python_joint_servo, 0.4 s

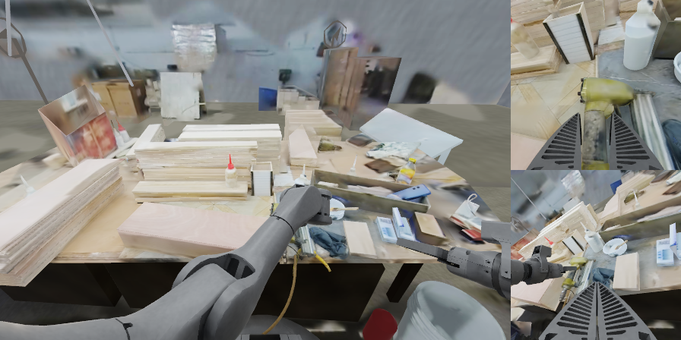R joints -107 -24 55 -129 62 -67 29, 263 -372 204, 78 41 -47, 14 -85 -51, 0. L joints 40 -25 29 -61 -30 52 61, 500 -80 66, 65 15 -75, -1 -98 -20, 52. Base. Camera -119 24 659, 86 0 -51, 0 -100 0
right.servo_j([-1.867, -0.412, 0.965, -2.258, 1.076, -1.173, 0.505])
right.gripper.move(0.000)
left.servo_j([0.696, -0.432, 0.513, -1.068, -0.525, 0.902, 1.063])
left.gripper.move(0.052)
base.move(0.000, 0.000, 0.000)

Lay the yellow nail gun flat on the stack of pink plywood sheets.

left.servo_j([0.691, -0.423, 0.519, -1.033, -0.518, 0.870, 1.038])
left.gripper.move(0.051)
